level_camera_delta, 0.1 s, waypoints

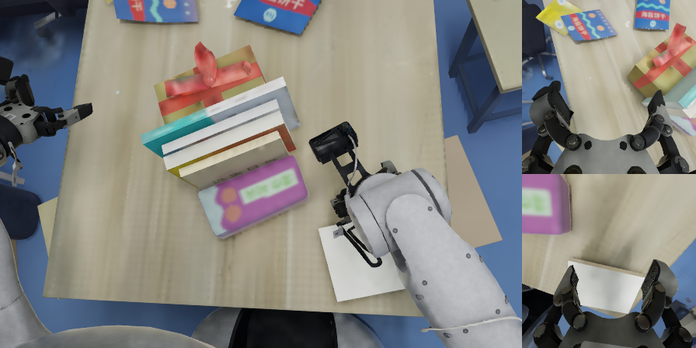R 16 752 155, -15 94 31, 90 0 44, 104. L -485 605 316, 32 58 75, 93 -2 -37, 121. Camera 842, -21 95 24, 98 21 0

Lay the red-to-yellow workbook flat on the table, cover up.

R501525500500500500499
